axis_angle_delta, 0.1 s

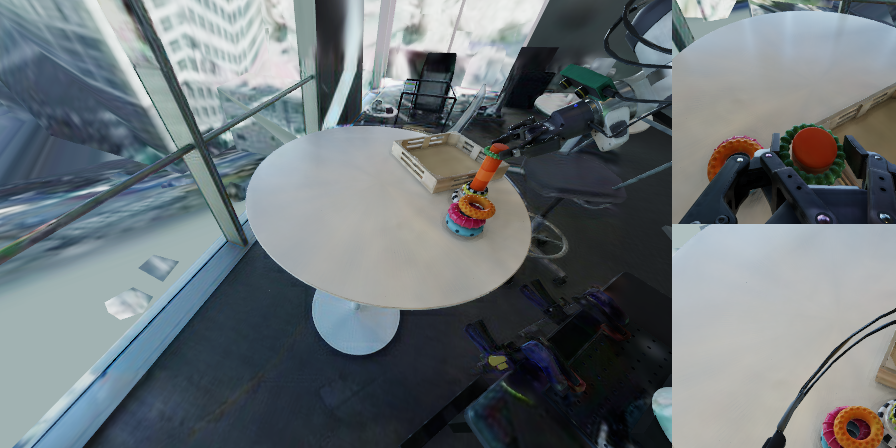R 558 -121 185, 51 64 -58, 77 -64 -3, 63. Camera 279 510 466, 60 -34 -72, -47 -88 2

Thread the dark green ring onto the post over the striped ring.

position: 0.4 -0.2 -4.7; rotation: -0.67 -0.74 0.02 1.6; gripper: 5.0
